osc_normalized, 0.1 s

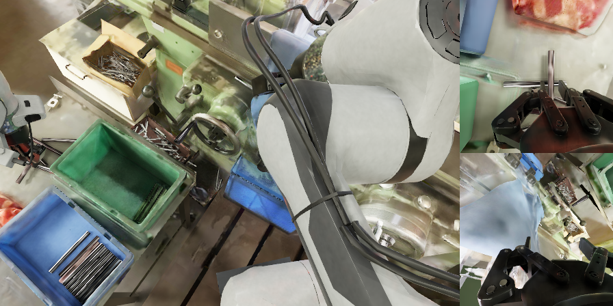R 350 -360 401, 48 2 -88, -1 100 2, 88. L 464 241 25, -17 10 -98, 50 87 0, 30. Camera 45 -143 848, 39 -18 -90, -21 -97 11

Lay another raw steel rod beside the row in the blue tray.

[0.000, 0.000, 0.000, 0.000, 0.000, 0.000, -1.00, 0.007, -0.001, -0.004, -0.002, -0.009, 0.002, 0.38]
